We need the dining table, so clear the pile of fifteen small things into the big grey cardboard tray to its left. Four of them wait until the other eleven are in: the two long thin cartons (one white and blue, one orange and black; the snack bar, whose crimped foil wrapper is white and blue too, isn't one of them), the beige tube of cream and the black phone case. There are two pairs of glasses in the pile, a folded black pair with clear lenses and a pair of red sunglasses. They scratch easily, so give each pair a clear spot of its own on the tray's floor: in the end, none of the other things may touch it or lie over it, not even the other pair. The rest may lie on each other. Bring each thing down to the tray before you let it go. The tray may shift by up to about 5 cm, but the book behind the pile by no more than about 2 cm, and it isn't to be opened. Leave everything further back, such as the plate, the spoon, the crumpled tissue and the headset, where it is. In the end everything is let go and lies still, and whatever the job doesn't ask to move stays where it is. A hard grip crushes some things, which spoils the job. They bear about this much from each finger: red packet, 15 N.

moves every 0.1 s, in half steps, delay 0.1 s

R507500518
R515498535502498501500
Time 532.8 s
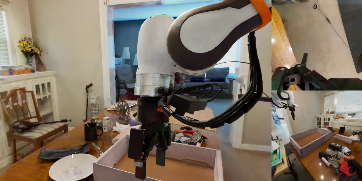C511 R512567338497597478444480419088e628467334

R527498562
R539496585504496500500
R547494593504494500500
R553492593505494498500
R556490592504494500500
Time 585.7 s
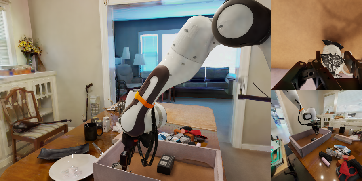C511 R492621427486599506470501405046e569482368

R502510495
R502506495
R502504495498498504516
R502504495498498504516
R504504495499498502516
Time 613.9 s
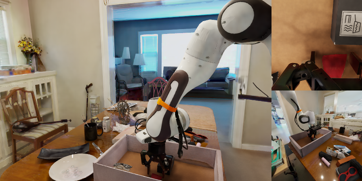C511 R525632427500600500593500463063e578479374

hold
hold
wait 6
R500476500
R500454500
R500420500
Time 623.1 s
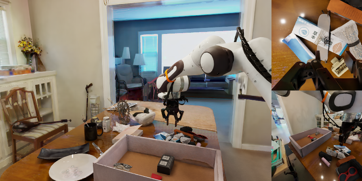C511 R559610516500600499589499455048e586504407

R489566521
R487562520
R486546522
R486544522
R486542522
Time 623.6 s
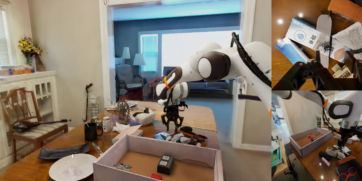C511 R560619515501600498589498455048e585508409

R486542522
R486536522
R486534522
R486532522
R486530522
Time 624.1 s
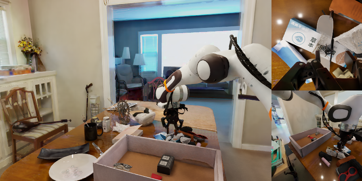C511 R560623515502600498589498455048e585509410

R487528519
R488528512
R489526510
R489522510
R489520510
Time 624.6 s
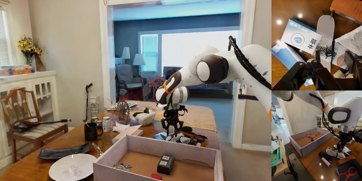C511 R560625515502600499589498455048e585510410

R490516513
R490516513
R490514513
R488514512
R491514511
R494512508
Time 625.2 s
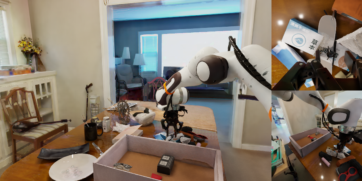C511 R559626515501600500589499455048e585511410

R499508508
R499502506
R499498506
R498496505
R496496505
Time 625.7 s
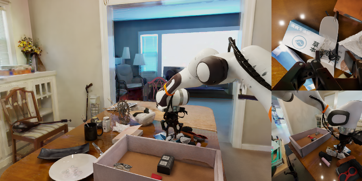C511 R559628516500600500589500455048e585511411

R497498503
hold
hold
hold
hold
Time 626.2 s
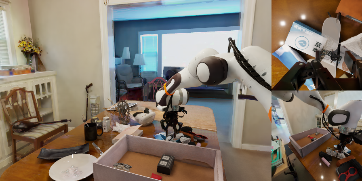C511 R558628517500600501589501455048e585512411

hold
hold
hold
R501498498498500499460
R502498496496500498460
R503498499498502499460
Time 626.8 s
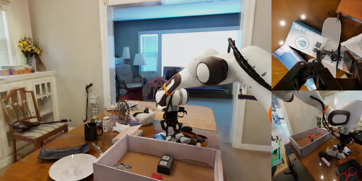C511 R558628517500600501589501455041e585512411

R503500499498502499465
R502502501500502500471
R502502501500502500471
R502500501500500500471
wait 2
R496482500
R492466499
R490436498
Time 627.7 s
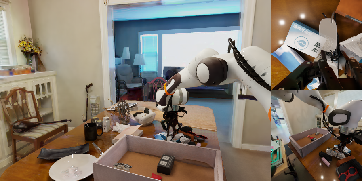C511 R558627517500600500589500455029e585511411

R491410496
R493372486
R496344479
R500340445
R505346415
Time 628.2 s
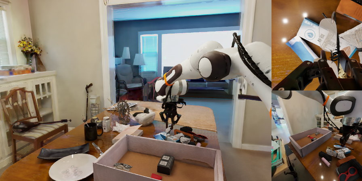C511 R556611518498600500590502456029e586506408

R510390388501502494490
R514430369499502493490
R518460359499500493490
R521480383501500494490
R520482389504500495490
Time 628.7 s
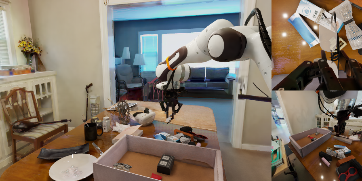C511 R554592504498600498590501456029e589490396

R520482395506502496490
R518480399506502496490
R515480406506500496490
R514482423508500497490
R513484436508500497490
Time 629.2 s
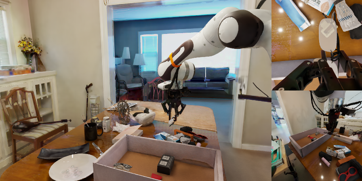C511 R555590489499600496590500456029e591481386

R513488445508500497490
R513490451508500497490
R510492456508500497490
R510492458508500497490
R508492462508502497490
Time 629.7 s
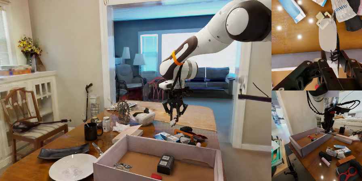C511 R556588483499600496590499456029e594477381

R510492463508502497490
R509492465508500497490
R508494471510500498490
R508496477510500498490
R506496481510500498490
